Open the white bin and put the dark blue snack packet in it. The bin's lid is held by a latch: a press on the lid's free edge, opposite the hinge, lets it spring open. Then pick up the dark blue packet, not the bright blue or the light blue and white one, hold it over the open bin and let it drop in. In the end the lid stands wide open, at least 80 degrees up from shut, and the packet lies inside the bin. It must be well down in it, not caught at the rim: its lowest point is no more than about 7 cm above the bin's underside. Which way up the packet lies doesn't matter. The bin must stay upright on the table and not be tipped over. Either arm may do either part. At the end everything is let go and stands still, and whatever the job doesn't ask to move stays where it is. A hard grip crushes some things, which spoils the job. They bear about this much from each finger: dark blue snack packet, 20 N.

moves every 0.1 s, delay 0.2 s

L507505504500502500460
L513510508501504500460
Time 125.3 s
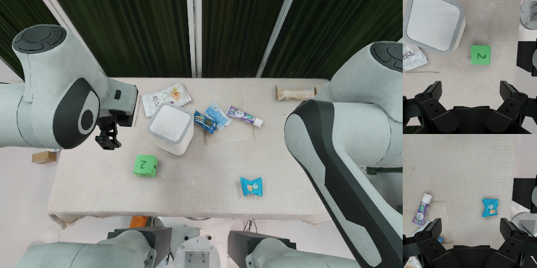C568 R567643303500600501498501400085e562559184 L443643309500600501495501400085e437558191

L524520515501506500460
L529525518500507500460
L536529522500508500460
L539530524500509500460
L533531520499508500460
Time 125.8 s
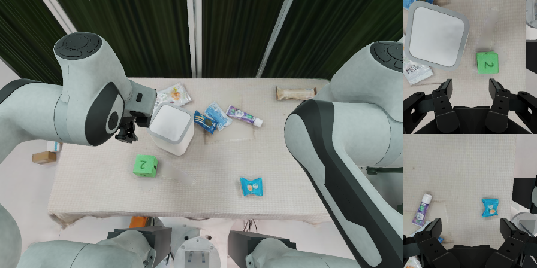C568 R567643303500600501498501400085e562559184 L456653316500600502483502402045e437555201

L526531515499507500464
L515526510499505500473
L511523506499504500483
L506516504499503499492
L503511504
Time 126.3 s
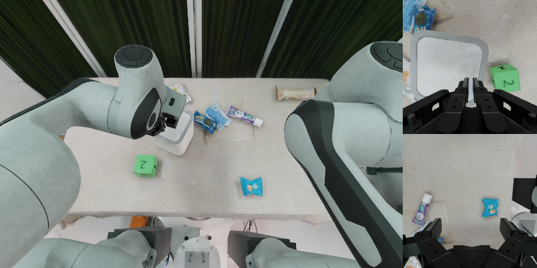C568 R567643303500600501498501400085e562559184 L468668322499600500471500404001e440551219

L502504501
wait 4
L500503500
L499505500
L499506500
L500505500
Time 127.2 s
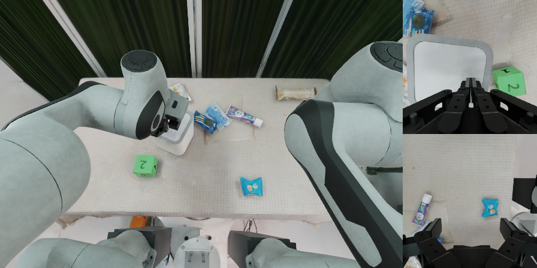C568 R567643303500600501498501400085e562559184 L469672323500600500470500405001e440551223

L500505500
L500506500
L500507500
L500507501
L500507501
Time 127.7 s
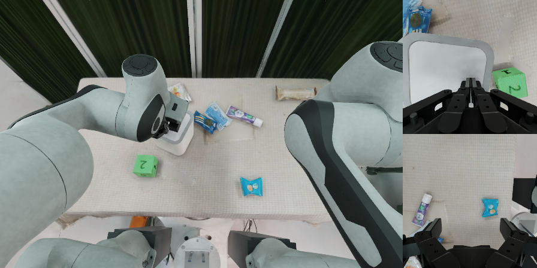C568 R567643303500600501498501400085e562559184 L469674323500600500470500405001e441551224

L500508501
L500500500
hold
L500500499
hold
L501488498
L502476497
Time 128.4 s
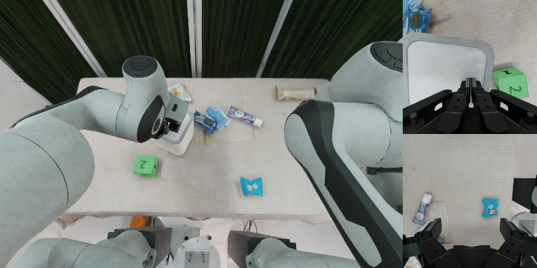C568 R567643303500600501498501400085e562559184 L469674323500600500470500405001e440551223

L508461492
L513456488
L518460484
L519467482
L511484489
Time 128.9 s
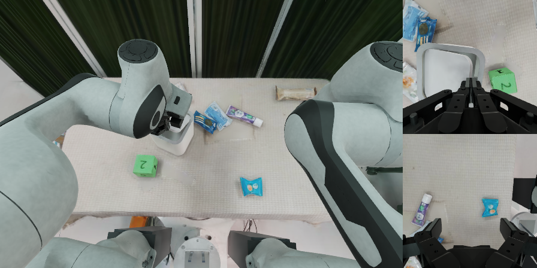C568 R567643303500600501498501400085e562559184 L474656319501600501469501405001e439552213

L503496497
L498502501
hold
hold
hold
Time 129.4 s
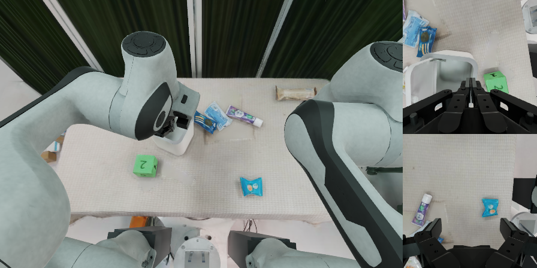C568 R567643303500600501498501400085e562559184 L476653316500600500470500405001e438552208

hold
hold
L509495503502502503540
L518489506504505506540
L535492515505507510540
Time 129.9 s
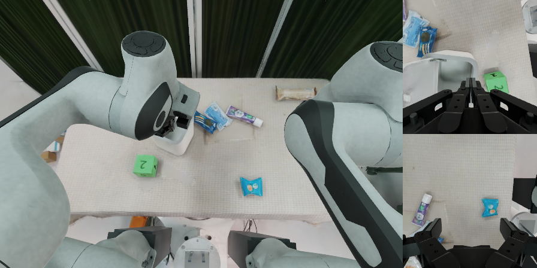C568 R567643303500600501498501400085e562559184 L477652316499600501468501405004e439552211

L543500521504507513540
L547519532503506514540
L544530537502504513540
L534542540502503512537
L528547541503503511528
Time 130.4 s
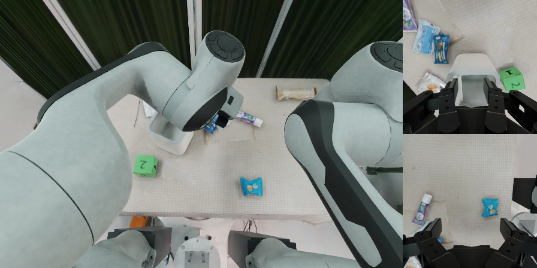C568 R567643303500600501498501400085e562559184 L499656327479597509456499410048e447553229

L519552537505503511520
L513555535506503510511
L504552529506504508500
L499547524506504506500
L495536516505503505500
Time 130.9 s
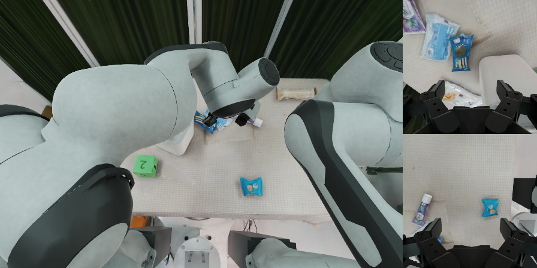C568 R567643303500600501498501400085e562559184 L508684345462591518451497413076e457562261

L496530511504502504500
L497520507503502502500
L496514506503502501500
L497506503
L500503500
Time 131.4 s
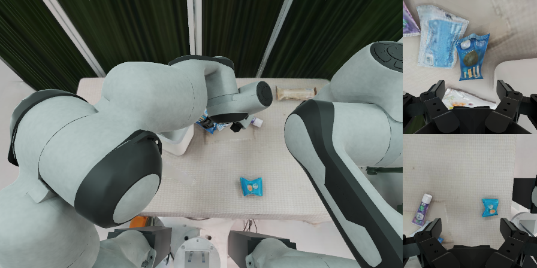C568 R567643303500600501498501400085e562559184 L505698350458587526447499415076e461569271

hold
hold
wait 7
L500510500500499500500
L499519499
L500529499
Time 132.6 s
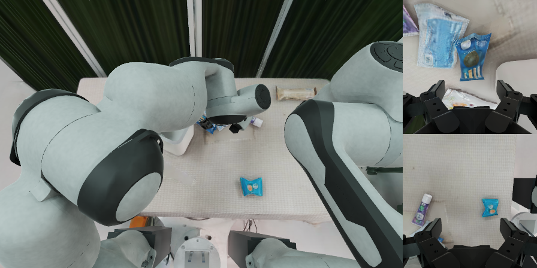C568 R567643303500600501498501400085e562559184 L505699350458587526447500415076e462571272

L500530500
L501523501
L500517501
L500507501500499500478
L500504501500499500478
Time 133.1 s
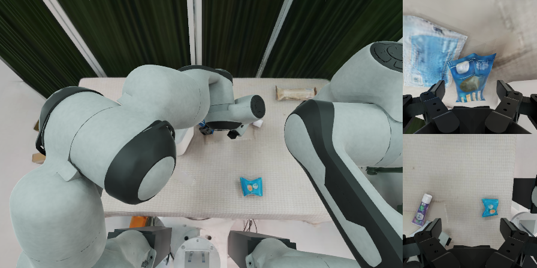C568 R567643303500600501498501400085e562559184 L505713350457587526447500415076e465576277

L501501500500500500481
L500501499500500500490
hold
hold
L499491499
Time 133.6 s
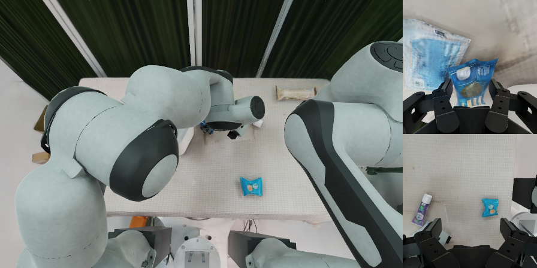C568 R567643303500600501498501400085e562559184 L505713350457587526448500415054e465577278

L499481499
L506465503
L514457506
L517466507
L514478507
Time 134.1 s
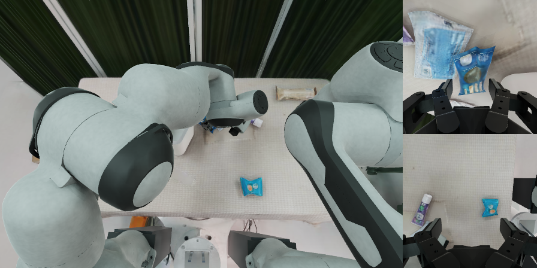C568 R567643303500600501498501400085e562559184 L508702352458587527448501415054e464574275

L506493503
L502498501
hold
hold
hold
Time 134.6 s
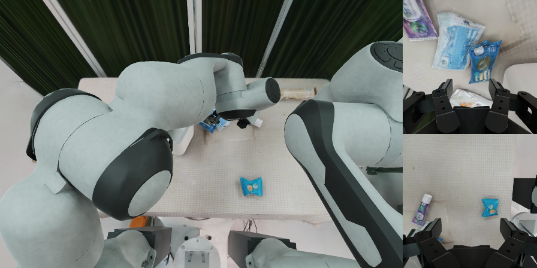C568 R567643303500600501498501400085e562559184 L511696354457587526448500415054e465572273

hold
L493501498499500500519
L485504497499500500519
L479515496499500500516
L479525496500501500507
L487531497
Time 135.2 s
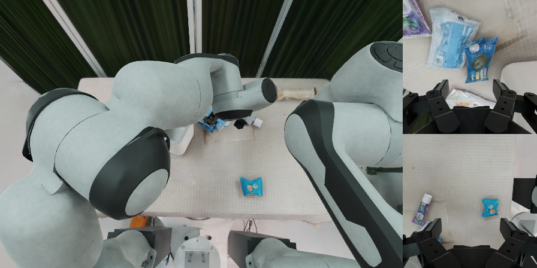C568 R567643303500600501498501400085e562559184 L506699353457587525448499414073e464573274

L495531499
L500522501
L501516502
L501508502
L501506502
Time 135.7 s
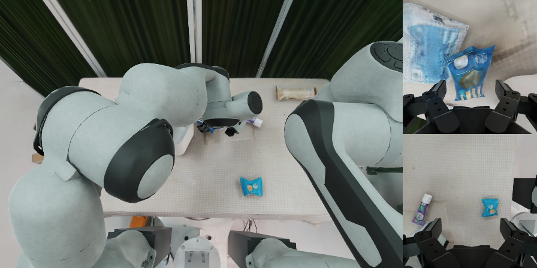C568 R567643303500600501498501400085e562559184 L503712351457587525448499415073e464576278

L500503501501500500480
L500501501501500500480
L500500501500500500483
L500501500500500500492
hold
